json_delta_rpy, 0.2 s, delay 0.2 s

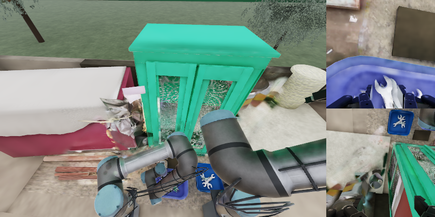R 267 -529 996, 49 -1 -87, -1 100 -2, 88. L 261 45 48, 11 -13 -99, 4 -99 13, 47. Camera -83 63 1327, 68 0 -73, 0 -100 0

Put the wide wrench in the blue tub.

{"left": {"position": {"x": 0.4, "y": -0.4, "z": -0.9}, "grip": 0.50}}
